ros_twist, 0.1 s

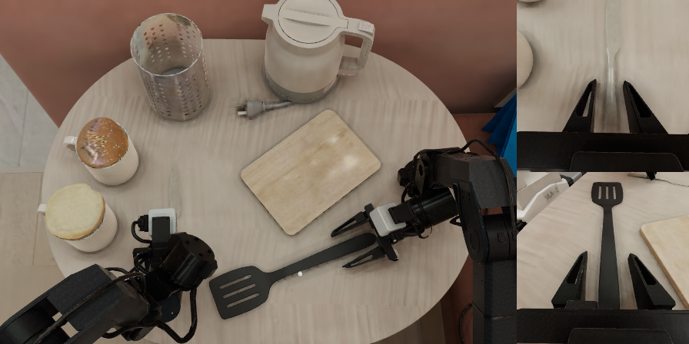R 296 -139 23, -35 86 -37, 93 38 0, 49. L 302 162 14, 65 6 -75, 7 -100 -1, 35. Camera 73 9 1004, 34 0 -94, 1 -100 0

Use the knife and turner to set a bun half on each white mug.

right_twist: {linear: {x: -0.001, y: 0.009, z: 0.071}, angular: {x: 0.04, y: -0.19, z: -0.03}}
right_gripper: {position: 0.050}
left_twist: {linear: {x: 0.010, y: -0.006, z: 0.043}, angular: {x: -0.06, y: -0.06, z: 0.00}}
left_gripper: {position: 0.036}
